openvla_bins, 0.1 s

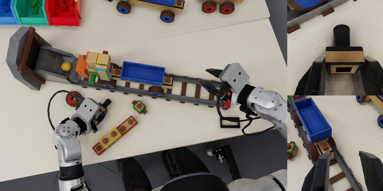R 162 -49 646, -70 -43 58, 60 -78 15, 31. L -139 44 818, 48 -40 78, 77 62 -15, 31. Camera 822, 0 -23 -97

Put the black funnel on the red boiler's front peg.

128 128 128 128 128 128 93 128 128 127 128 128 128 0
